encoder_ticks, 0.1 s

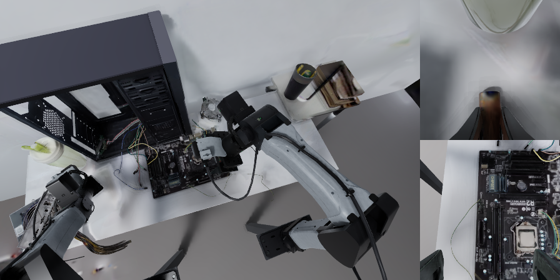R joints 17 95 87 -69 -34 -69, 299 -63 203, 1 59 -81, 100 -1 0, 72. L joints 17 109 53 4 -4 -5, 415 394 15, 56 25 -79, 40 -92 -1, 16. Camera 149 -10 771, 35 -12 -93, -33 -95 0
2236,3134,3039,1259,1662,1267,72,2245,3283,2647,2092,2000,1995,16

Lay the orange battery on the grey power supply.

2236,3134,3039,1259,1662,1267,72,2245,3178,2693,1959,1998,1995,1
